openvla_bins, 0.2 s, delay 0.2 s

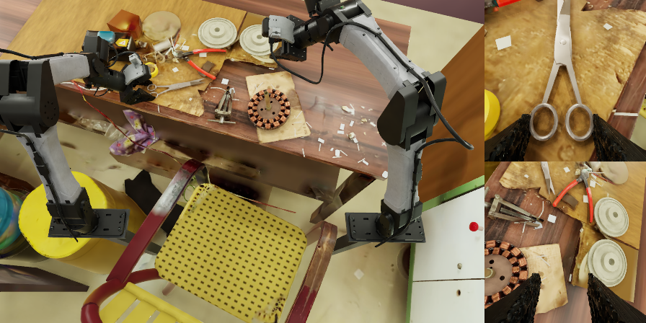R 87 -308 870, -61 3 79, 3 -100 6, 44. L -296 -227 1019, 69 10 72, 25 90 -36, 56. Camera 888, 1 -36 -93

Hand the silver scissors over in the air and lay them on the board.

128 128 128 128 128 128 121 128 128 128 128 128 128 43
